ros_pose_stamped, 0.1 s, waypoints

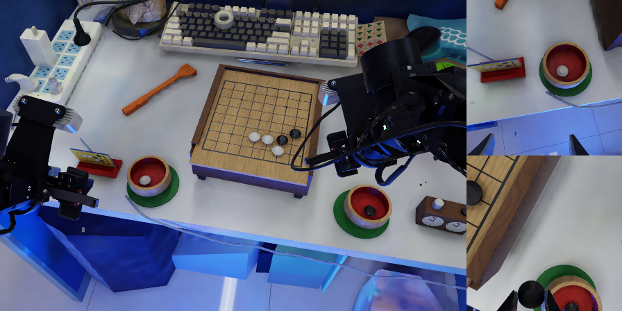R 434 -151 121, 39 16 -91, 40 -92 1, 18. L 328 230 151, 63 -14 -77, -21 -98 0, 49. Camera 75 -28 605, 57 8 -82, 13 -99 0
right_pose: {position: {x: 0.4337, y: -0.1506, z: 0.1207}, orientation: {x: -0.955, y: -0.202, z: -0.212, w: 0.038}}
right_gripper: {position: 0.0176}
left_pose: {position: {x: 0.3280, y: 0.2302, z: 0.1509}, orientation: {x: 0.935, y: -0.098, z: 0.339, w: 0.037}}
left_gripper: {position: 0.0493}

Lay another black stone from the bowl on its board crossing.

right_pose: {position: {x: 0.4396, y: -0.1195, z: 0.1257}, orientation: {x: -0.920, y: -0.332, z: -0.197, w: 0.069}}
right_gripper: {position: 0.0000}
left_pose: {position: {x: 0.3280, y: 0.2300, z: 0.1510}, orientation: {x: 0.935, y: -0.099, z: 0.339, w: 0.040}}
left_gripper: {position: 0.0503}
